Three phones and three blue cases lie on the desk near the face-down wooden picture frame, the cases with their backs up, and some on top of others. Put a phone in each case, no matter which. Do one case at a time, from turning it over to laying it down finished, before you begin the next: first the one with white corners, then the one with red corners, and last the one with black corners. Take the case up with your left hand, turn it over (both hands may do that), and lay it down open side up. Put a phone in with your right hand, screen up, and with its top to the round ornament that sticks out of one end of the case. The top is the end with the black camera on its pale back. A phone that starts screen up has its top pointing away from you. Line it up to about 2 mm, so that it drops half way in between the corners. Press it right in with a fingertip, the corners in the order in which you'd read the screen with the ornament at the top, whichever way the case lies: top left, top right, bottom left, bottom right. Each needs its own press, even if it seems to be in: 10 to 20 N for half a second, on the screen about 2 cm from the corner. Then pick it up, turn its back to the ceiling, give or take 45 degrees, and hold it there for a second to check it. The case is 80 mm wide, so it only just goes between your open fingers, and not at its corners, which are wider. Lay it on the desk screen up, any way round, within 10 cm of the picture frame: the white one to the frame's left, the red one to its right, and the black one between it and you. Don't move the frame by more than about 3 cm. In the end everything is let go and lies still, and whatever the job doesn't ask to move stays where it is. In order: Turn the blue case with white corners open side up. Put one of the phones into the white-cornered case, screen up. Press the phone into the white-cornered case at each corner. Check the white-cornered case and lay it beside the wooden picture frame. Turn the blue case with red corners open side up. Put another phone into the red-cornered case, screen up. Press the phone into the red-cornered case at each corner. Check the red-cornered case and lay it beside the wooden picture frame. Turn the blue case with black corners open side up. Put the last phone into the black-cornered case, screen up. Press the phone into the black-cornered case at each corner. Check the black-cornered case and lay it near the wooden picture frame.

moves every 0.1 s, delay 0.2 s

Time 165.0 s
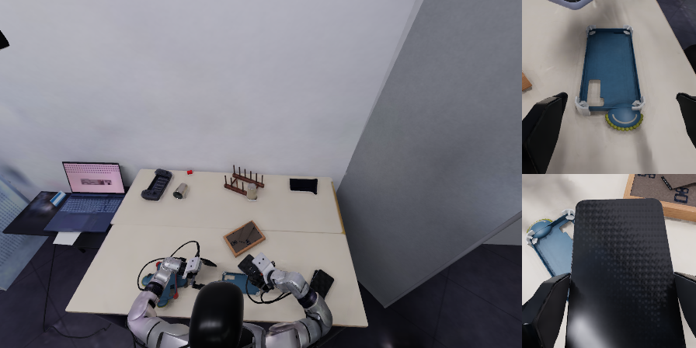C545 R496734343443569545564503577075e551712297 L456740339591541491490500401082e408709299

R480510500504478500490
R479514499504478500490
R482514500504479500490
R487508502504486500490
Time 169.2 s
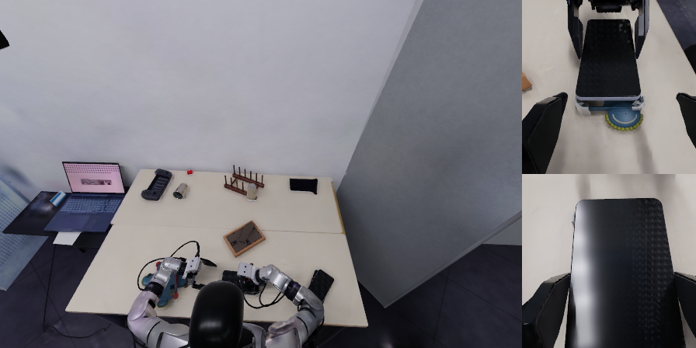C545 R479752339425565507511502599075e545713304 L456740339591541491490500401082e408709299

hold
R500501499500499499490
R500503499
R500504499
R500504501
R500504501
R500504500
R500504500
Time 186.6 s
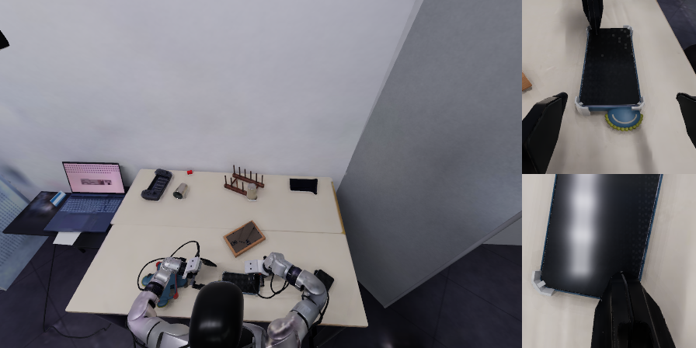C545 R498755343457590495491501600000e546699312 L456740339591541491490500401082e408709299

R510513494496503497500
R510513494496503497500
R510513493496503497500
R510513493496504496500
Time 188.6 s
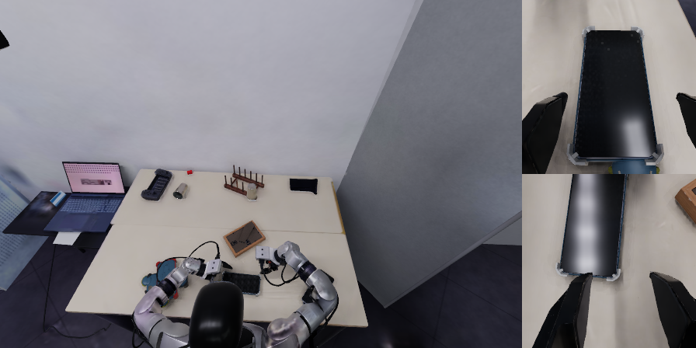C545 R503735347440580497500504600044e553692307 L473745339585552491490499401082e411711303

R521489491503515519500 L521508498501500505500
R518502485504514515500 L517506499501501505500
R512506485506510511500 L513505499501501504500
R509507488506508507500 L509504499
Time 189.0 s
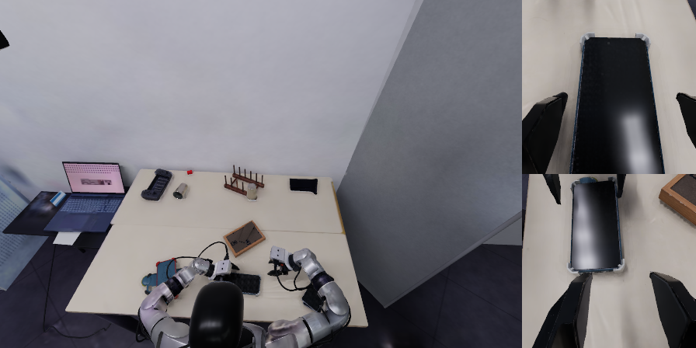C545 R512732344426567507517508598044e559691297 L480747339582556491490498400082e414712306

R507505492505506505500 L507503499
R506505494503505504500 L507502499501501501500
R506506495502505503500 L507501500
R507506495501504502500 L507501500501501502500
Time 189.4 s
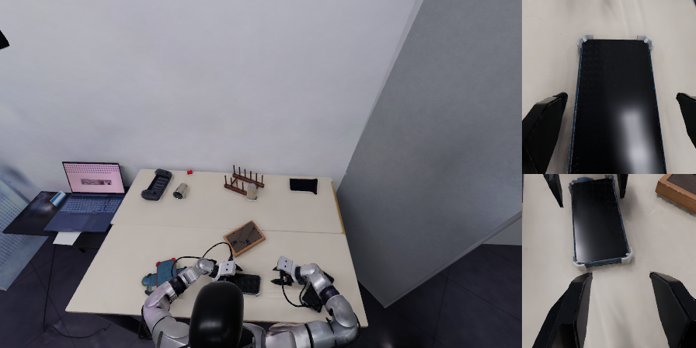C545 R515736339422560517525504597044e562690289 L483749338580559491490498401082e416712308

R506506495501504501500 L506501500
R506506495501503500500 L505501499
R507507494500503500500 L505501499
R507507494500503500500 L505500499
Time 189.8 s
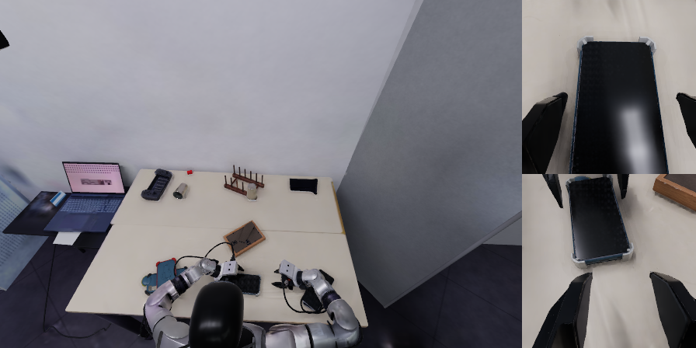C545 R516738337421558522528502596044e562690286 L484749338579560490490497401082e417712309

R507507494500503500500 L505500500
R507505496 L504500500
R505503497 L504500500
R505503498 L502500501
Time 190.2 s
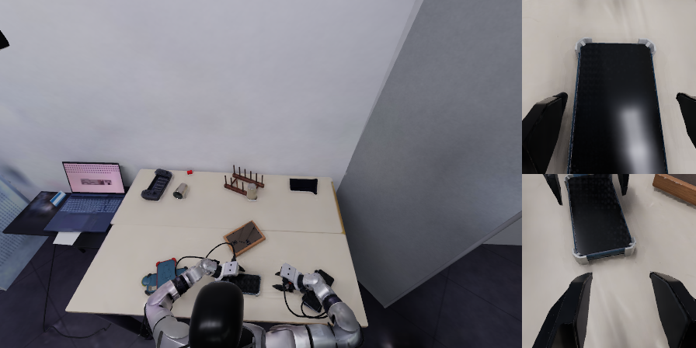C545 R517740336421557524530501595044e563690285 L485750338579560490490497401082e418713309

R506503498498502499500 L502500500
R505503498498502499500 L502500500
R505503498498502499500 L502499500
R503502498
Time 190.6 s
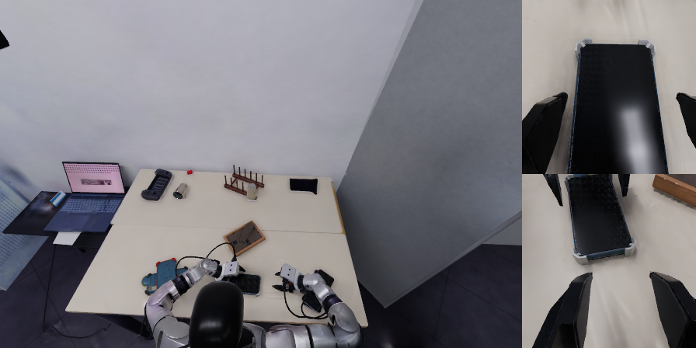C545 R517740336421557525530501595044e563690285 L485750338579560490490498401082e418713309

R502501499
hold
hold
hold
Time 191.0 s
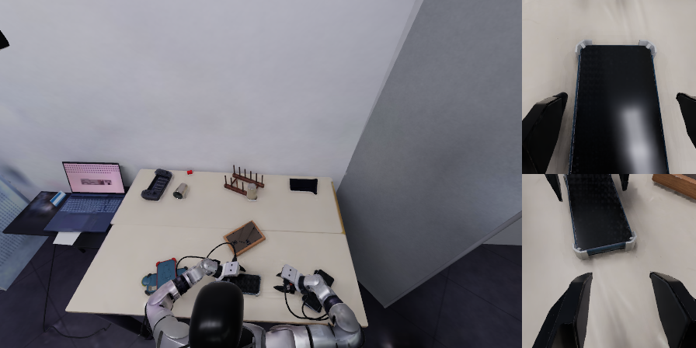C545 R518741335422558525532502595044e563690284 L486750338579560490489498401082e418713309

L500501500504499503500
L500503499508499505500
L499504498512499507500
L498505498514499508500
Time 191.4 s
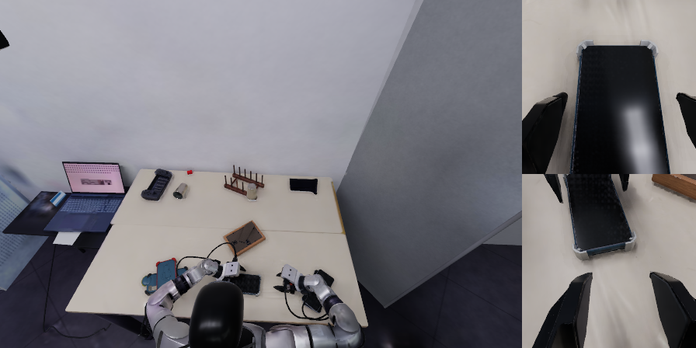C545 R518741335422558525532502595044e563690284 L486750338578562492490501401082e418713309

L497508497511499507500
L498510498507500505500
L497510499503500503500
L498510500
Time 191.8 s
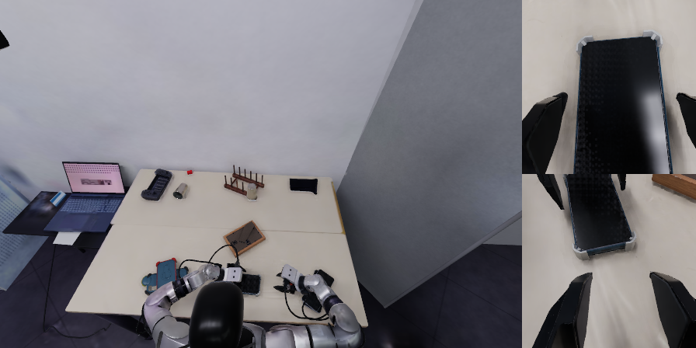C545 R518741335422558525532502595044e563690284 L486751338573568502489515402082e417712308

L499510499
L499510500
L499508499
L499507500
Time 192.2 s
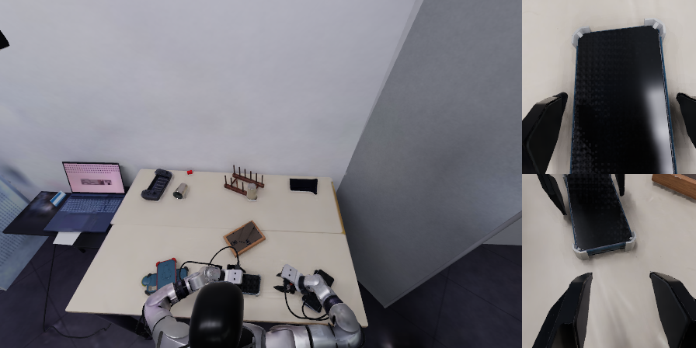C545 R518741335422558525532502595044e563690284 L486754338572569504489517402082e417713308

L499507501
L499506503
L499504503
L499505502496500501500
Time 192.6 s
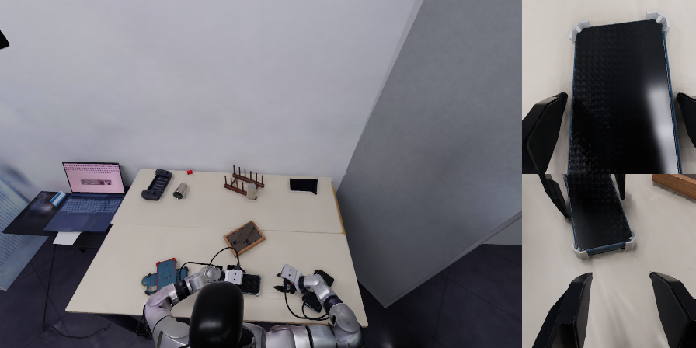C545 R518741335422558525532502595044e563690284 L486755338572569504489517402082e417713308

L499505502493500501500
L499505502491499501500
L498505502490499501500
L498506501489499501500
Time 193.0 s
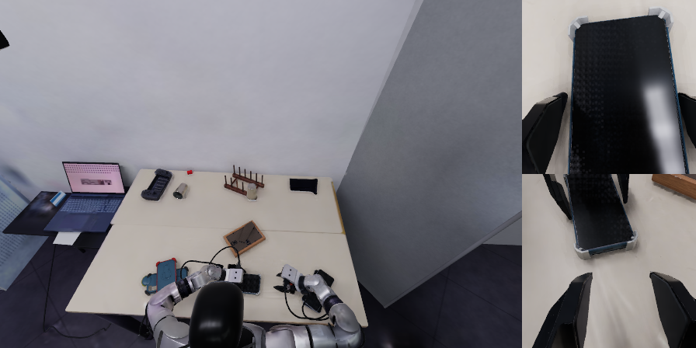C545 R518741335422558525532502595044e563690284 L486757339571570501488513402082e419714309

L498507501489499501500
L498505500492499500500
L499503500496499500500
hold
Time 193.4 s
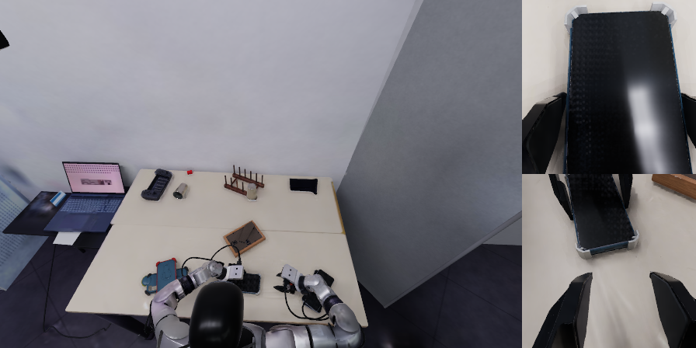C545 R518741335422558525532502595044e563690284 L486759340570571493489502401082e422714311

hold
hold
L500499499
hold
L500499499499500500482
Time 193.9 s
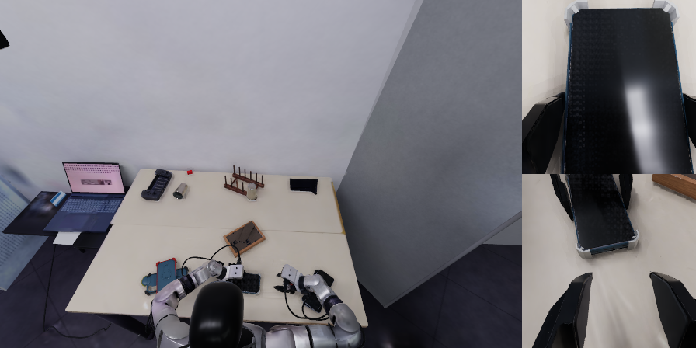C545 R518741335422558525532502595044e563690284 L486759340570571492489500401082e422714311

L500499500500500500482
L499499500500500500486
L500499500500500500486
L500499500500500500486
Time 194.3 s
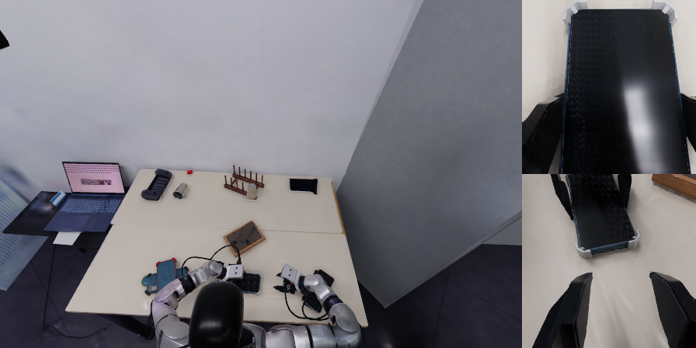C545 R518741335422558525532502595044e563690284 L486759339570571492490499401079e422714311

hold
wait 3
L500493501
L500488501
L500480502502500498490
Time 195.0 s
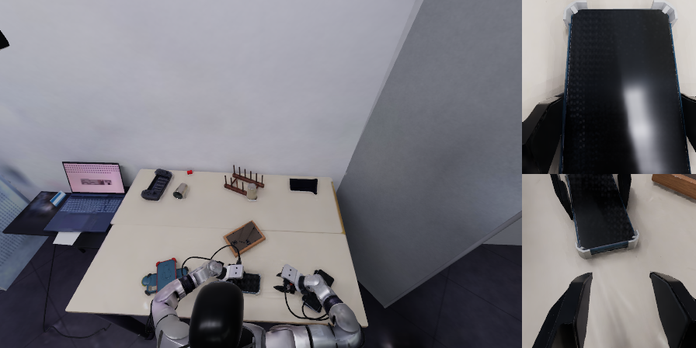C545 R518741335422558525532502595044e563690284 L485759339570571492490499401079e422714311

L500475504503499496490
L498474509507496493490
L498474514511494491490
L496474518514492488490
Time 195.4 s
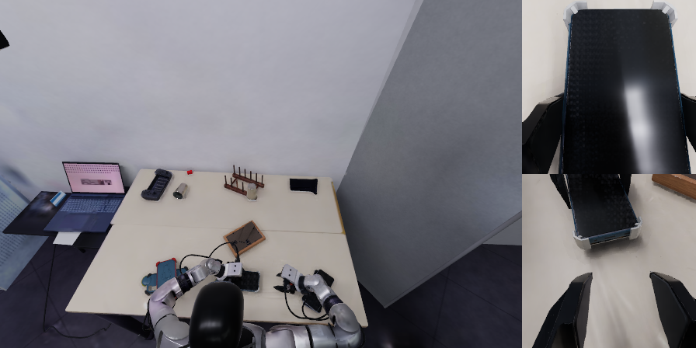C545 R518741335422558525532502595044e563690284 L484753340571570494491501400079e419712311

L496473520516491486490
L495473522518491485490
L495472523519491485490
L494471524519490486490
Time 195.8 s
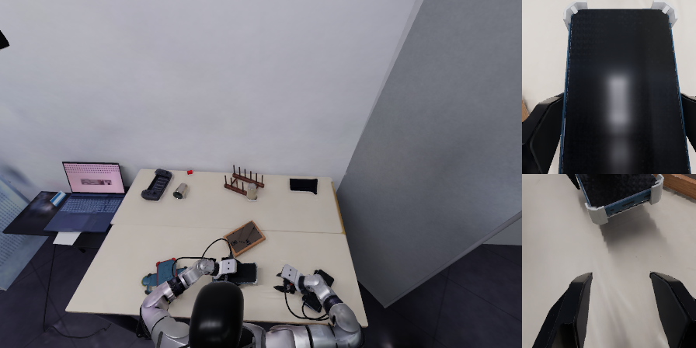C545 R518741335422558525532502595044e563690284 L482746346579561511502516401079e415711307

L493471524520490486490
L492472524520490487490
L491472524520490487490
L490473525519489487490
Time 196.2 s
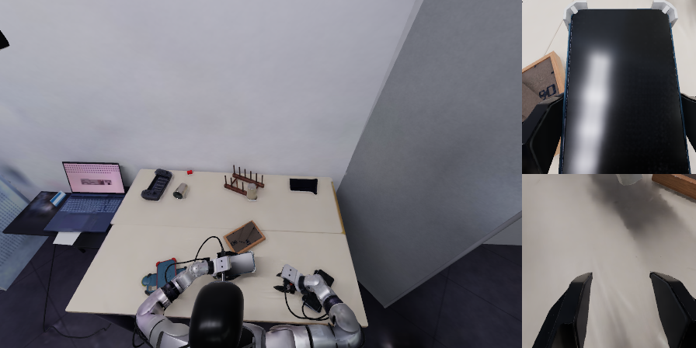C545 R518741335422558525532502595044e563690284 L480738353585543531518533407079e412713302

L490472523519490486490
L490472522519490486490
L489473522519489487490
L489473522519489487490
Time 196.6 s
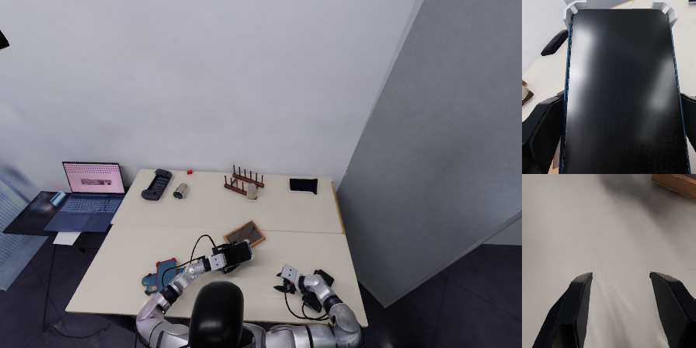C545 R518741335422558525532502595044e563690284 L477730361585521548535546418079e412716299

L489474521519489487490
L488474520519490487490
L488475519519490487490
L488475519518490487490
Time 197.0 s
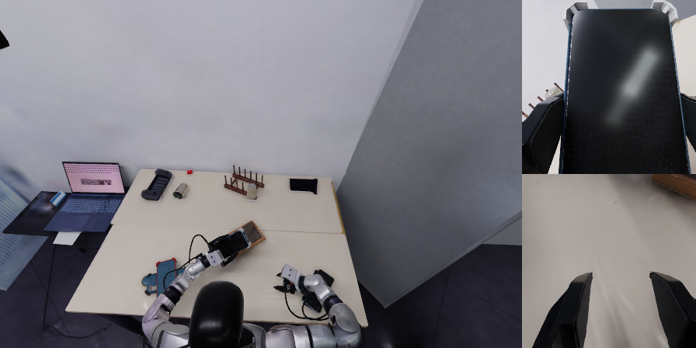C545 R518741335422558525532502595044e563690284 L474722368579497561552555435079e416720300

L488474518518490487490
L489478515516491489490
L491482512514492491490
L495490506523488510490
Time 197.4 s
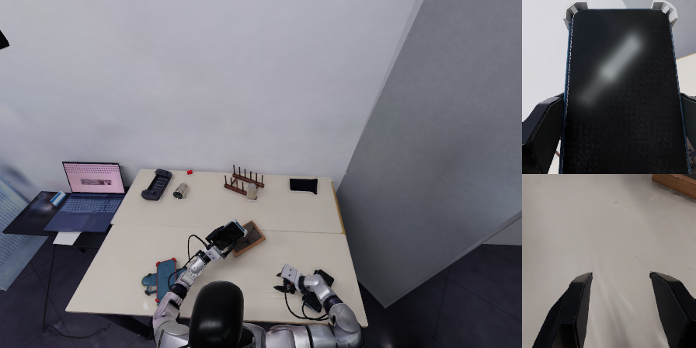C545 R518741335422558525532502595044e563690284 L471714376569473567568557453079e422722303

L498495501533482529490
L503498497539478542490
L504498497541477543490
L503496497542477543490
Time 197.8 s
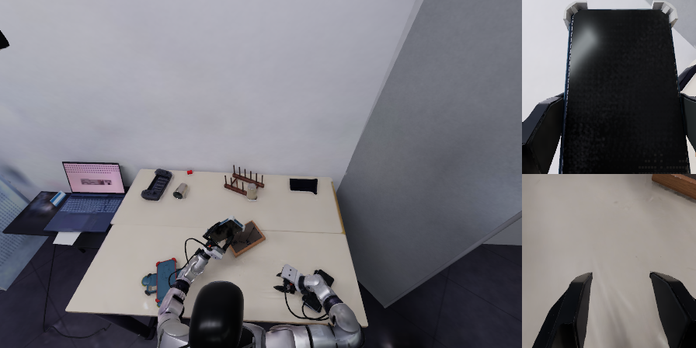C545 R518741335422558525532502595044e563690284 L468711379563463569562577485079e425722306

L503499497541476544490
L502498497542476544490
L502495497543476543490
L501495497543476543490
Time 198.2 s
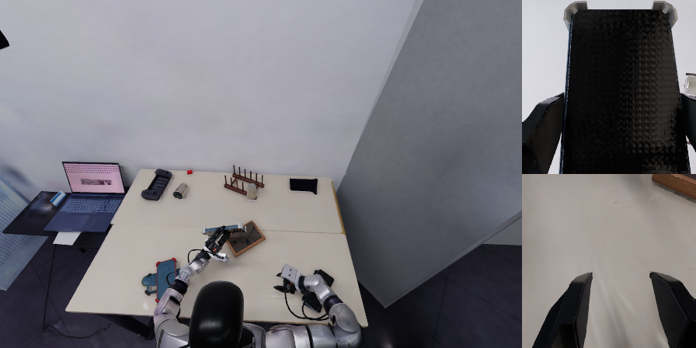C545 R518741335422558525532502595044e563690284 L469711379563464569511592538079e422721305

L502496497543476544490
L503496496529485529490
L502497497515493514490
L502496498506499503490
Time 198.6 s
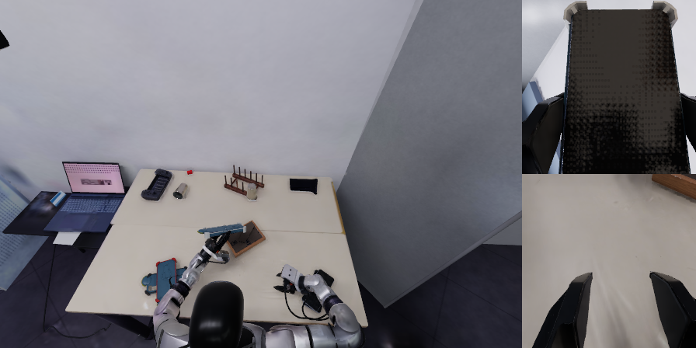C545 R518741335422558525532502595044e563690284 L468711379563463569457557570079e422721304

L502497499503500501490
L502497498503500501490
L503496497503500501490
L502496498
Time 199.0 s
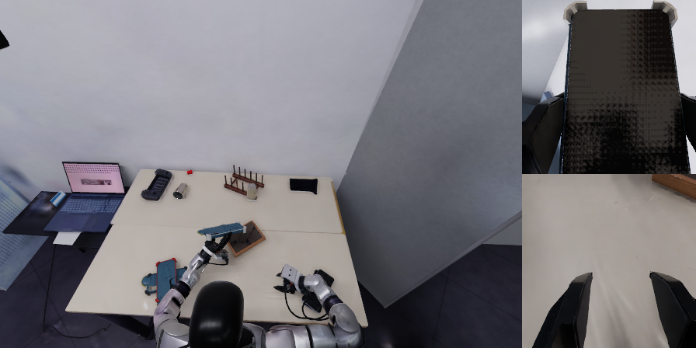C545 R518741335422558525532502595044e563690284 L468711379563463569450549572079e422721305

L501498499
hold
hold
hold
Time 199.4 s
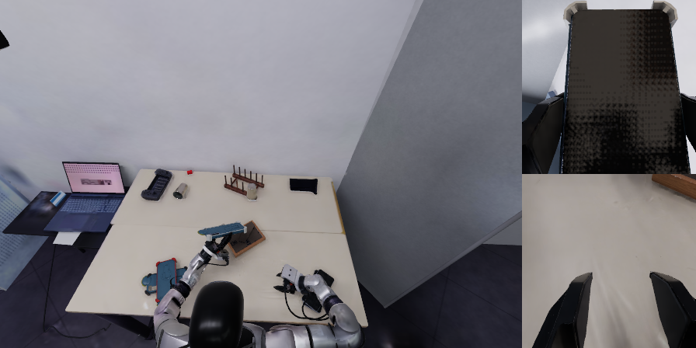C545 R518741335422558525532502595044e563690284 L469710378563462568450547573079e422721305

hold
hold
hold
hold
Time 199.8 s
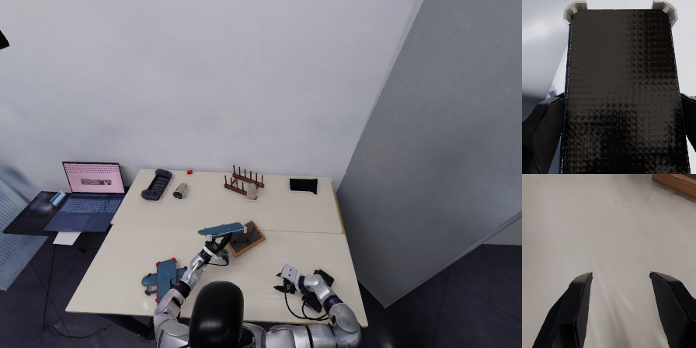C545 R518741335422558525532502595044e563690284 L469710378563462568450547573079e422721305

hold
hold
hold
hold
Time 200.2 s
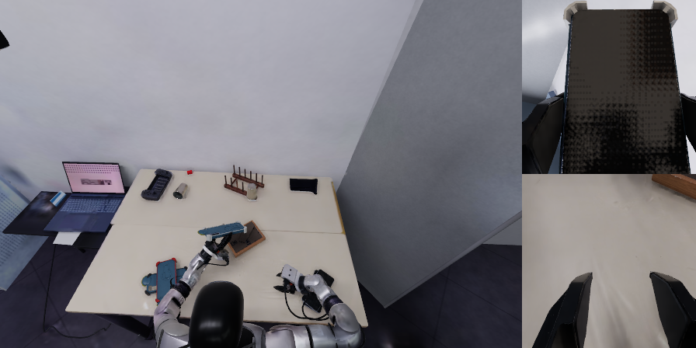C545 R518741335422558525532502595044e563690284 L469710378563462568450547573079e422721305

hold
L500500500486509485490
L500500500472518470490
L499499500462524458490
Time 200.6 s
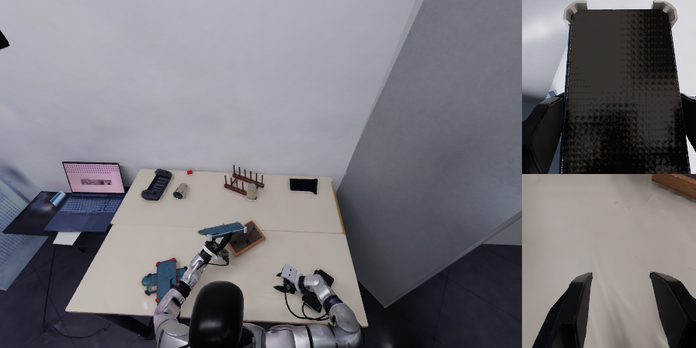C545 R518741335422558525532502595044e563690284 L469710378563462568452549573079e422721305

L498498500460525455490
L498498499460526454490
L497498499460526454490
L497497499460525454490
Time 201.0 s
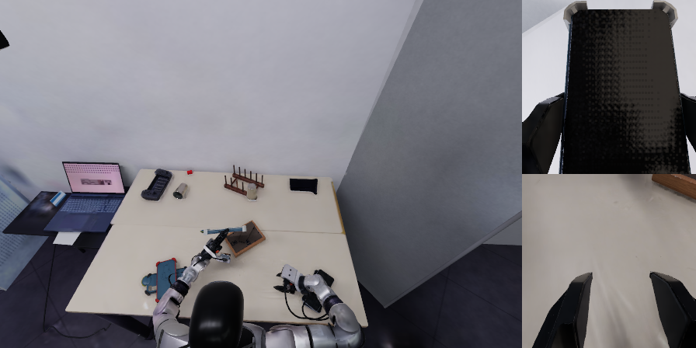C545 R518741335422558525532502595044e563690284 L470711378564463568499587549079e422721305

L498494498460526453490
L498493498460526453490
L496491499461525452490
L492494500473512465490
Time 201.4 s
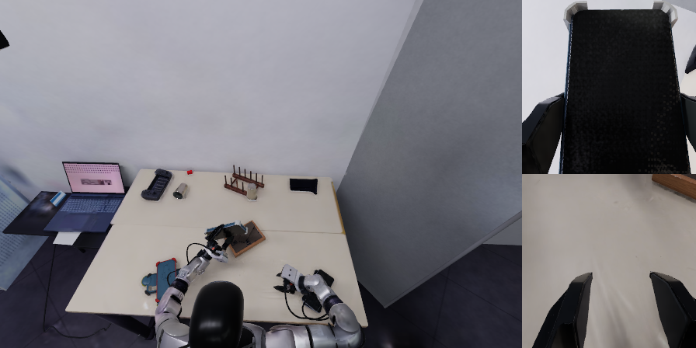C545 R518741335422558525532502595044e563690284 L470713379565466568552585494079e423721305

L488500502482501479490
L487508504485493491490
L486511506484490493490
L485512507483488493490
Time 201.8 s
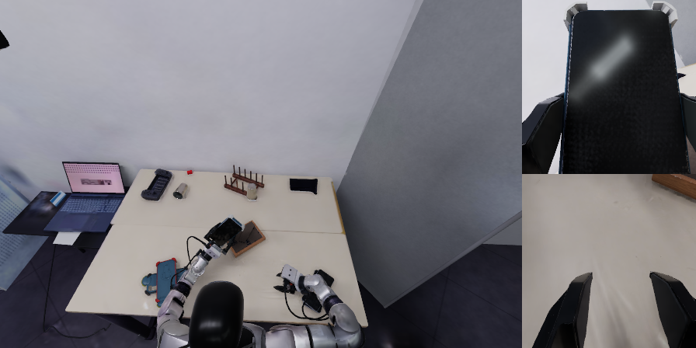C545 R518741335422558525532502595044e563690284 L468714379560468573575555462079e424723304

L485513507483487492490
L484513507483487493490
L484515507482487493490
L484515506482487494490
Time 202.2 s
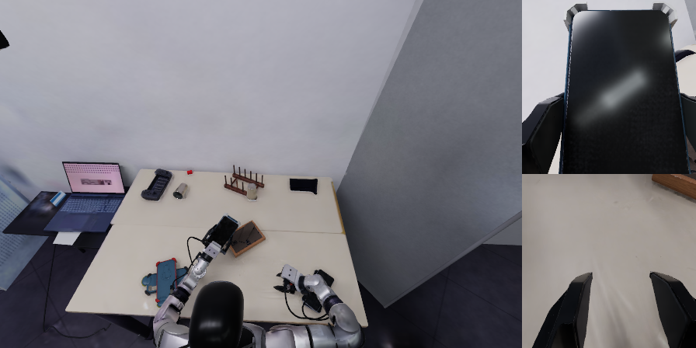C545 R518741335422558525532502595044e563690284 L464720382547483587583542463079e422724300

L485516506482487493490
L485516506482487494490e506503500
L485517507482487494490
L485514507483487494490
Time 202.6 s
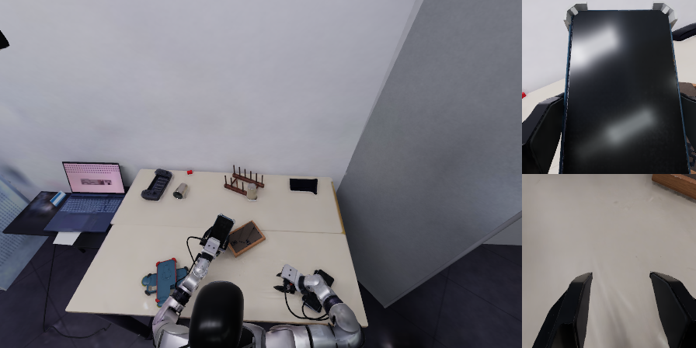C545 R518741335422558525532502595044e563690284 L458727384531502595591529469079e422725299

L485514507483487494490
L486515506483488493490
L487516506482488494490
L485518507482487494490
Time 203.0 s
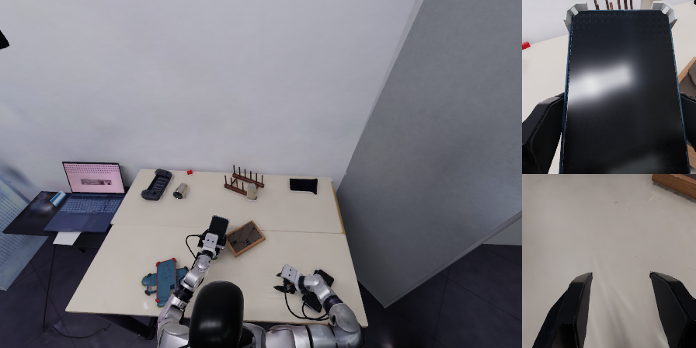C545 R518741335422558525532502595044e563690284 L453733387516523596596518479079e425725302

L485520507481487494490
L485520506482487494490
L485520506481487495490
L485520506481487495490
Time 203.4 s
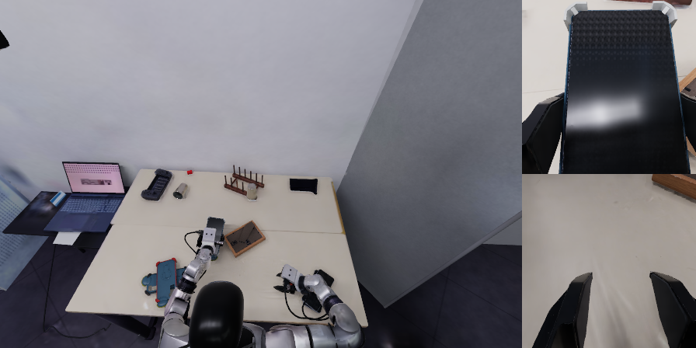C545 R518741335422558525532502595044e563690284 L449739389504544590599509491079e430723307

L485521506481486495490
L487524504483488495490
L489524503486490496490
L493516502492494497490
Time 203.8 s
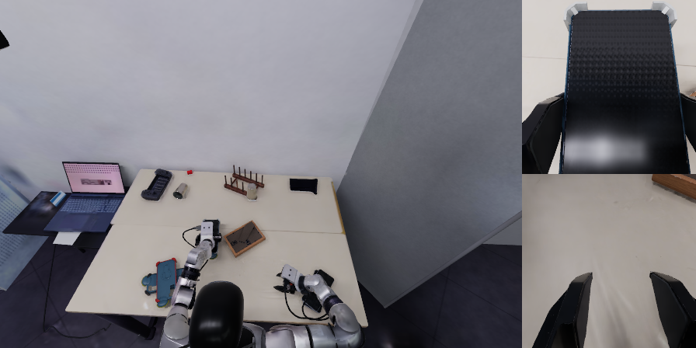C545 R518741335422558525532502595044e563690284 L444746391493564577600503506079e434717314

L497512503497496498490
L499510504
L500508506
L498505506502499501490
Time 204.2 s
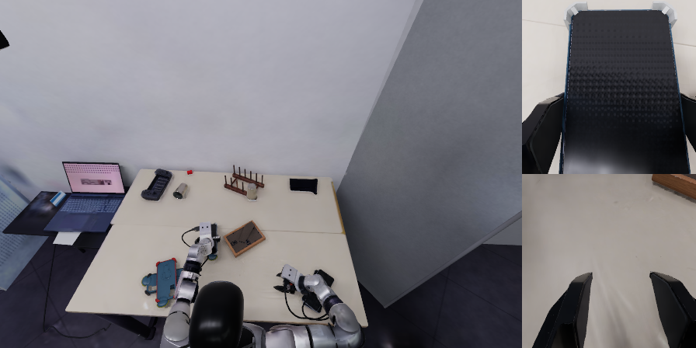C545 R518741335422558525532502595044e563690284 L442753390491574567599500514079e437714318

L500501505
L501501505502500502490
L500501506503501502490
L500502506504501502490
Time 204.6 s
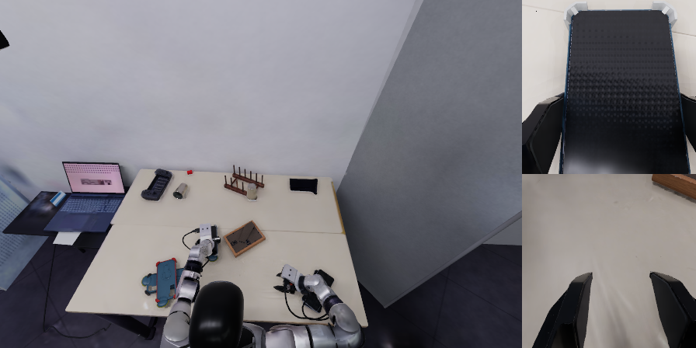C545 R518741335422558525532502595044e563690284 L441757390490575566599499515079e438713318

L500502506504501501490
L500502504503501501490
L500501503
hold
